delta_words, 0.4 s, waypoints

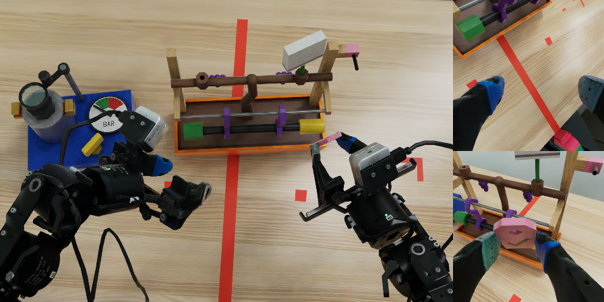R 137 724 264, -44 24 87, 90 2 45, 31. L -55 739 218, 66 68 32, 71 -43 -55, 73. Camera 910, 0 94 33, 100 0 0

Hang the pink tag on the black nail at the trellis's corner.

R right 18 up 8 away 26 tipnear 12 cw 10 tipright 3 close 31 L left 59 down 11 near 2 tipaway 11 ccw 9 tipleft 9 open 1
